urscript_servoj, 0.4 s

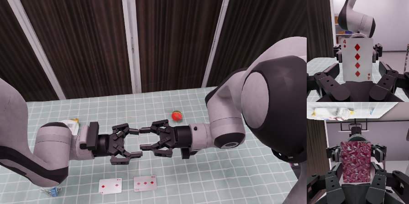R joints -5 15 1 -147 86 89 -28, 378 -17 200, -1 100 1, -100 -1 -1, 54. L joints 22 18 -20 -149 -88 96 121, 375 0 181, 3 -100 1, -100 -3 0, 78. Camera 9 -36 809, 66 -2 -75, -4 -100 -1
servoj([-0.0840, 0.2618, 0.0242, -2.5737, 1.4980, 1.5463, -0.4851]) # right
rq_move(94) # right
servoj([0.3785, 0.3224, -0.3575, -2.5965, -1.5423, 1.6732, 2.1158]) # left
rq_move(21) # left

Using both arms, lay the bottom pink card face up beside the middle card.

servoj([-0.0845, 0.2507, 0.0281, -2.5644, 1.4790, 1.5290, -0.4657]) # right
rq_move(96) # right
servoj([0.3864, 0.3246, -0.3634, -2.5991, -1.5357, 1.6741, 2.1185]) # left
